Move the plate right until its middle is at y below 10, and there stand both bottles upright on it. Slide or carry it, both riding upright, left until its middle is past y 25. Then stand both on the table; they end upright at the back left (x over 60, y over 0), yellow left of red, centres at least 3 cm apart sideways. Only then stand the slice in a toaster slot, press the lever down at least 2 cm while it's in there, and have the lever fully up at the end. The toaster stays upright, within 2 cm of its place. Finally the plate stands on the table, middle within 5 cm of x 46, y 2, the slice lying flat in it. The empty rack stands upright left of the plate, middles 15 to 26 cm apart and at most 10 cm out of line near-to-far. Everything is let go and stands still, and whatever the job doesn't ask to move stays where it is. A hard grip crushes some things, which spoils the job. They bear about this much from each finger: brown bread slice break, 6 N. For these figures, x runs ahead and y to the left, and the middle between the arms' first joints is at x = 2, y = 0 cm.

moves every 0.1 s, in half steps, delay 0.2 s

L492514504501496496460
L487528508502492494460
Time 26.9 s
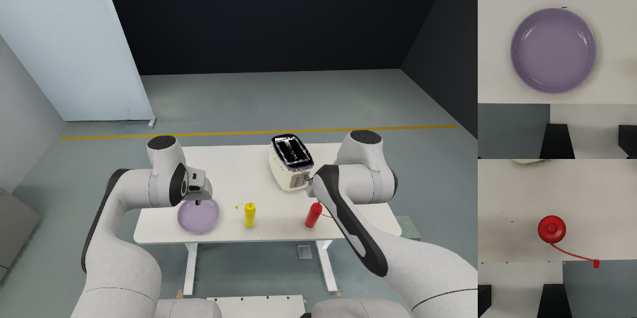C547 R576664354503600501600497500079e576612234 L449666354500600500600500502078e452612234

L474554516504482488475
L465578522504476483500
L464590523502472480508
L463596525504470478500
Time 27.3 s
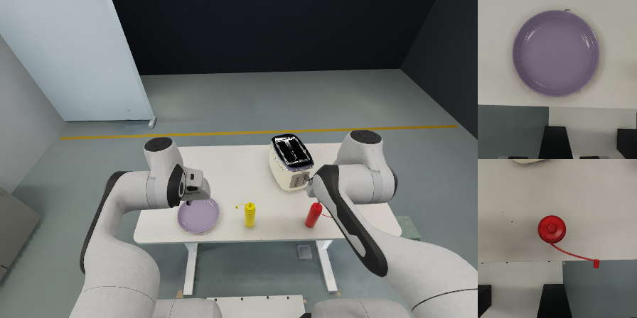C547 R576664354503600501600497500079e576612234 L447669355502600502600498505032e451612235

L463596525505470476500
L461596526505470476500
L474572519503476482500
L474572519503476482500
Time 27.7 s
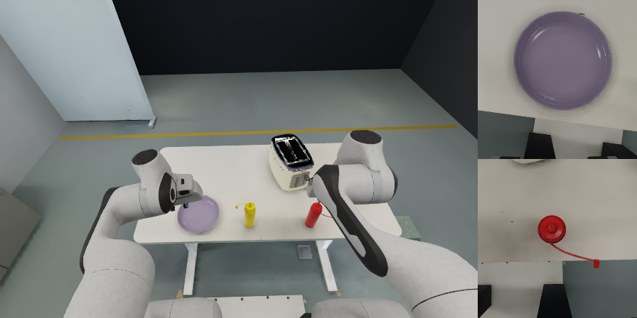C547 R576664354503600501600497500079e576612234 L441681359511599505598488518036e451610239

L474576523503476482500
L467586526504472481500
L472570519502478484500
L473570517502480484500
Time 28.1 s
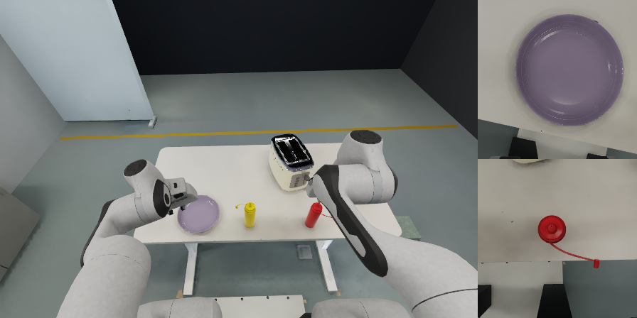C547 R576664354503600501600497500079e576612234 L436691362519598509593479529036e450608244

L474564519503482485500
L476562517505484486500
L477558515504488488500
L483552513503490490500
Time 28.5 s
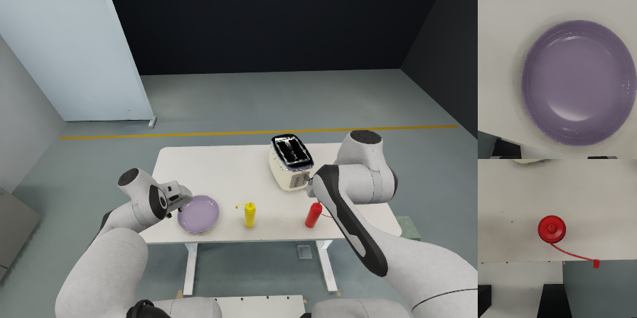C547 R576664354503600501600497500079e576612234 L432699364525596513588472539036e448606250

L486542512503492492500
L492538511503494492500
L493534510502496494500
L496532509502496494500
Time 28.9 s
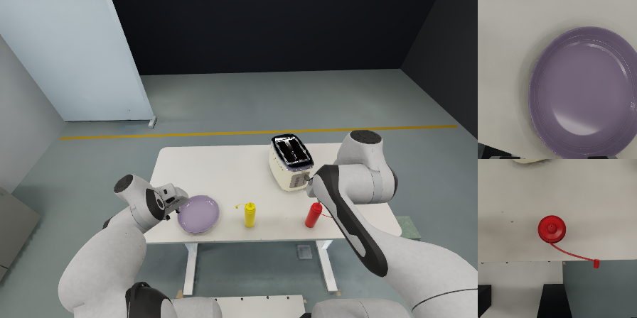C547 R576664354503600501600497500079e576612234 L428705366528595515583468545036e447604256

L494532508502496494500
L496530509503496495500
L497528508503498495500
L498522506
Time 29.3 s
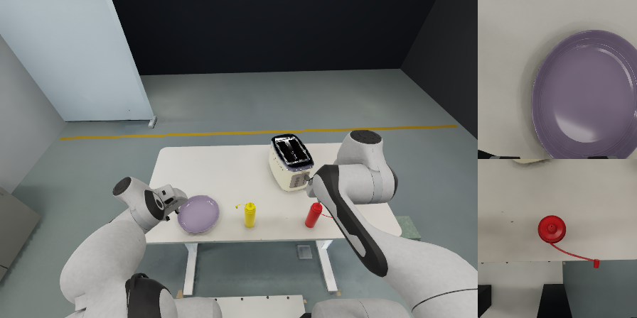C547 R576664354503600501600497500079e576612234 L427707366530594516582466547036e446604258

L502518504
L502516504
L502514504
L502514504
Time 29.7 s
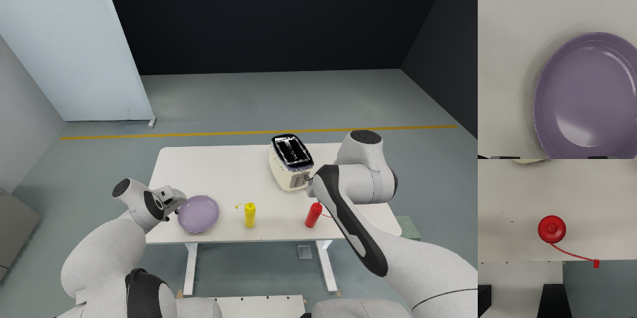C547 R576664354503600501600497500079e576612234 L427709367530594517581465547036e445604260

L502512501
L503510500
L503506500
hold
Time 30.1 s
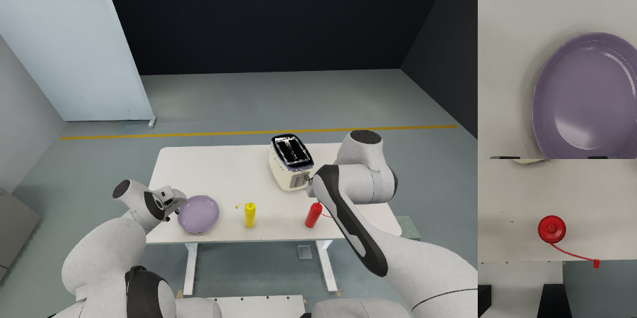C547 R576664354503600501600497500079e576612234 L427710367531593518581464547036e445603261

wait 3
L496510502
L494524505
L490554510
L487578515
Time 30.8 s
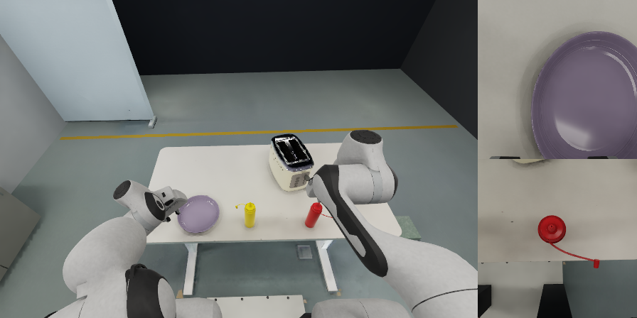C547 R576664354503600501600497500079e576612234 L427711367531593518581464547036e445603263

L487584515
L493584517
L502574518
L506562519
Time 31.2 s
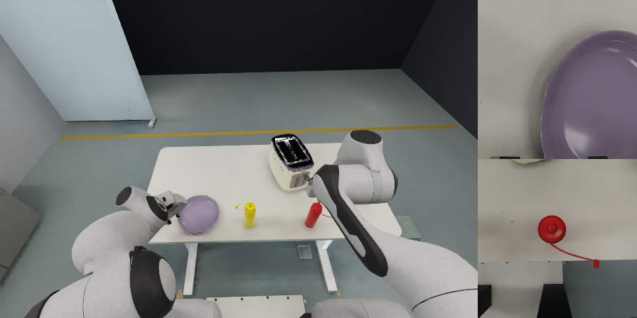C547 R576664354503600501600497500079e576612234 L426720368532593519580463547036e443603271

L505550521
L503536520
L502528521
L502522521
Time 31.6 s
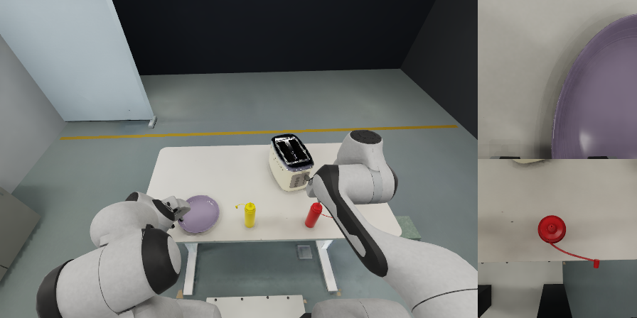C547 R576664354503600501600497500079e576612234 L427731369531593518580464547036e444603282

L503518520
L504518518
L503514517
L501508516
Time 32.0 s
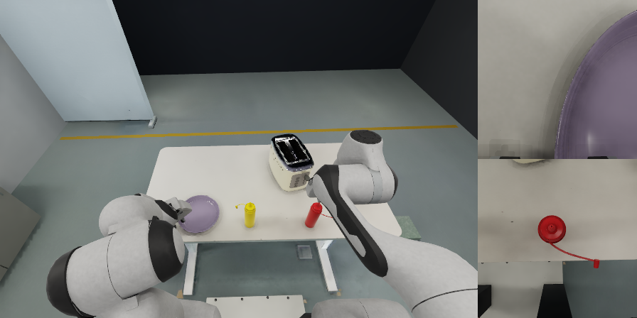C547 R576664354503600501600497500079e576612234 L427734370531593518581464547036e444604286

L501504516
L500500514
L502498514
L501498513
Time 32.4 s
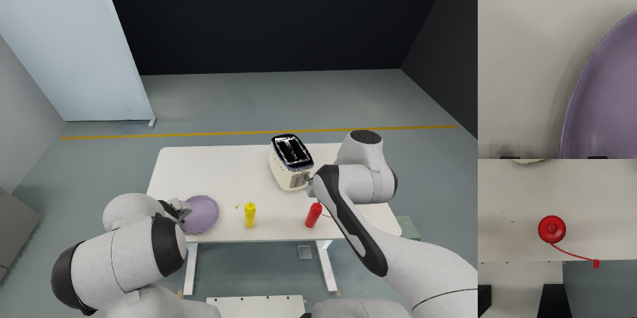C547 R576664354503600501600497500079e576612234 L427735370531593518581464547036e444604288

L502500511
L503502507498500499464
L502502504498500499464
L503500502498500499481
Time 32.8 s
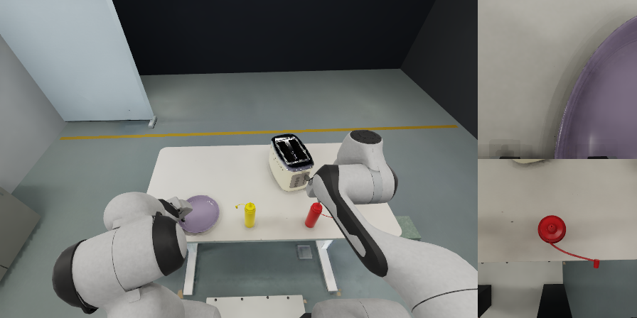C547 R576664354503600501600497500079e576612234 L427735372531593518581464547019e445604289

L504502498498500499492
L503504495498500499492
L503504495497500498493
L503500495
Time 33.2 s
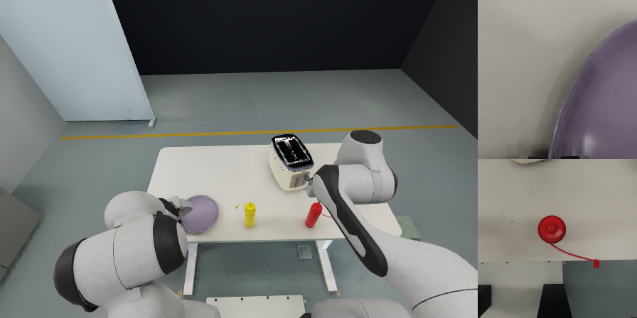C547 R576664354503600501600497500079e576612234 L427735372530593519581464547007e445604289

L503498495
L502494494
L501492496
L501492496
L501492496
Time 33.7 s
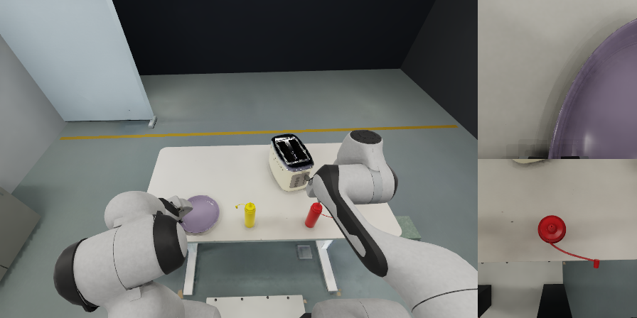C547 R576664354503600501600497500079e576612234 L428734372531593518581464546007e445604289

L499492494
L499492494
L498492496
L498492496
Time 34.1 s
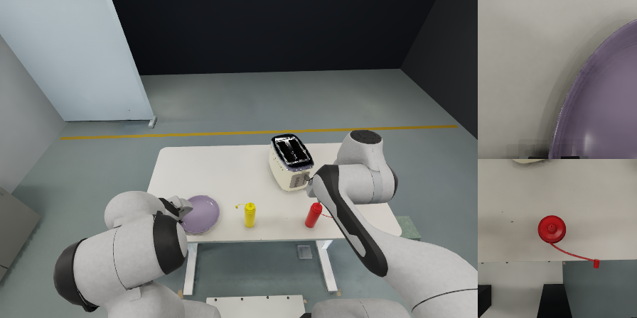C547 R576664354503600501600497500079e576612234 L428734372531593518581464547007e445604289

L500492497
L500494497
L501494498
L501496498
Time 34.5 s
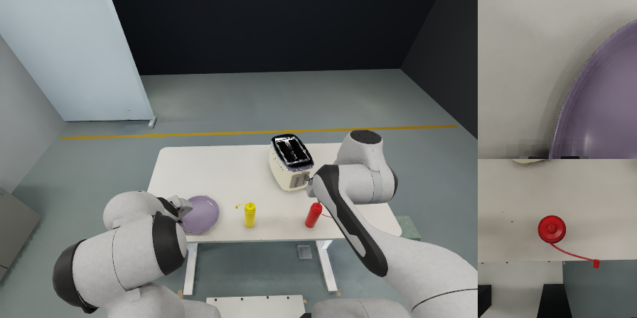C547 R576664354503600501600497500079e576612234 L428734372531593517581464547007e445604289

hold
hold
hold
hold
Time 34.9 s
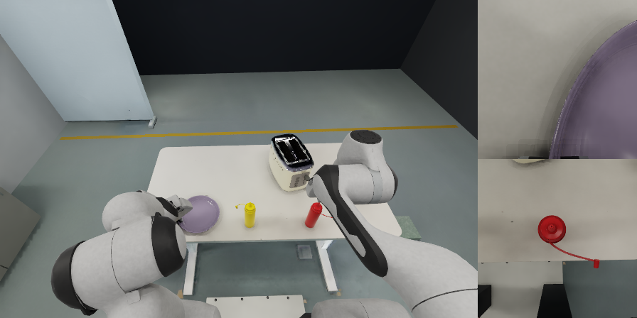C547 R576664354503600501600497500079e576612234 L428733372532593517581464547007e444604288

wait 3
L508502503
L516502509
L539502521
L561502531
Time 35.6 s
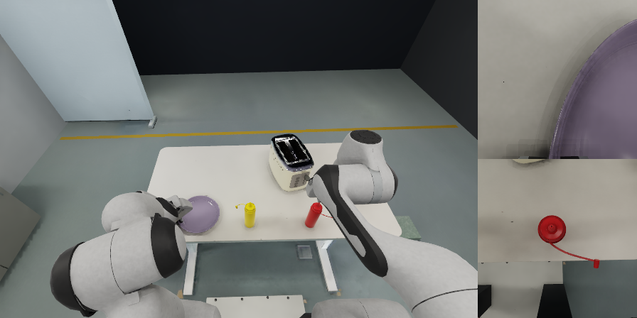C547 R576664354503600501600497500079e576612234 L428733372532593517581464547007e445604288

L579502544
L589504554
L571504548
L569508552
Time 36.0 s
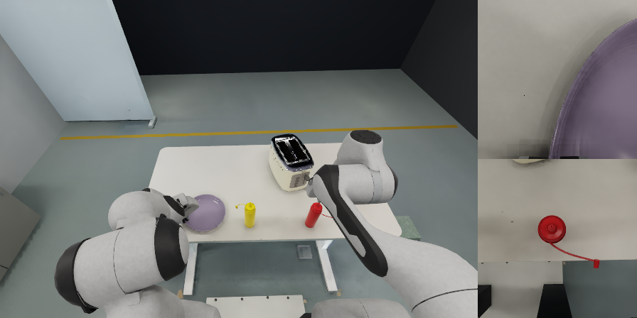C547 R576664354503600501600497500079e576612234 L436733374532593516581464546007e446604288

L569512554
L557514551
L564516555
L571516558
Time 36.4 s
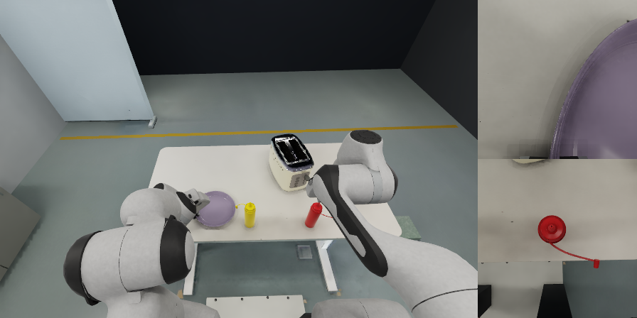C547 R576664354503600501600497500079e576612234 L449731380533593517581463546006e449604290

L560518553
L565518557
L564518555
L562518554
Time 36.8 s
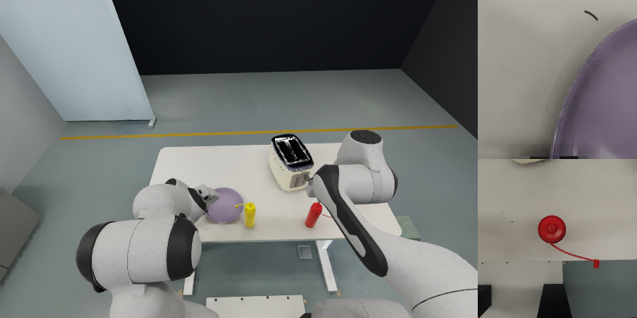C547 R576664354503600501600497500079e576612234 L457731384532593516581464546006e451605293

L557518551
L551520546
L541520542
L534520539
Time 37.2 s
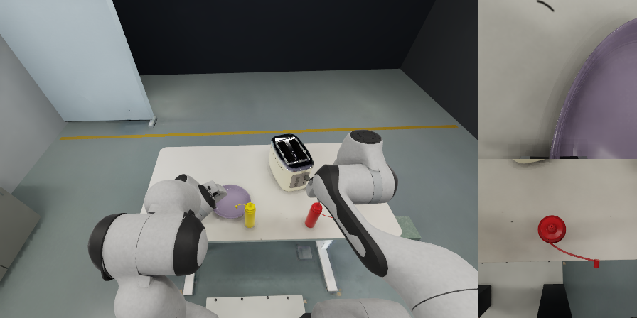C547 R576664354503600501600497500079e576612234 L466731388532593516581464546006e454606296

L529518535
L526518533
L527518531
L527520531
